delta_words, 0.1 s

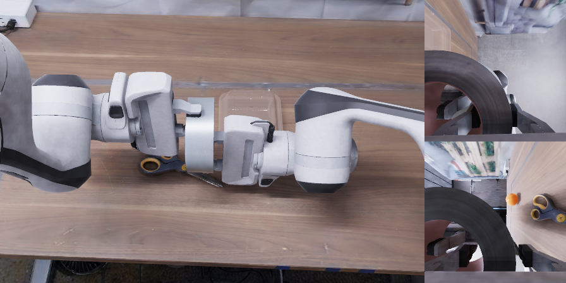R -15 729 464, -100 0 2, 0 100 0, 63. L -30 625 466, 100 0 -2, 0 -100 1, 33. Camera 872, 0 83 56, 100 0 0

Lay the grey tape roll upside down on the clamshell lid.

R left 2 away 1 tipaway 0 close 40 L right 0 close 33
